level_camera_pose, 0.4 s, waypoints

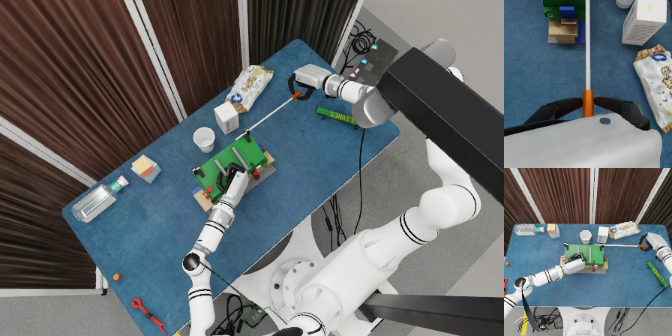R 146 1015 612, -39 87 -31, -62 0 78, 13, tips -9 82 127, -8 119 133, -15 88 81, -33 87 76, -52 92 73. L -94 1040 355, -56 41 72, 79 0 62, 8, tips -7 83 134, -5 116 141, 6 89 89, 23 90 84, 42 97 82. Camera 1201, 0 94 33, 100 0 0
R536754403461587469438500578013t500500500i500500500m500500500r500500500l500500500 L477760339444541572579500562008t500500500i500500500m500500500r500500500l500500500

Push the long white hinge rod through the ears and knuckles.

R513754384461587469438500578000 L477760339444541572579500561000t500499500
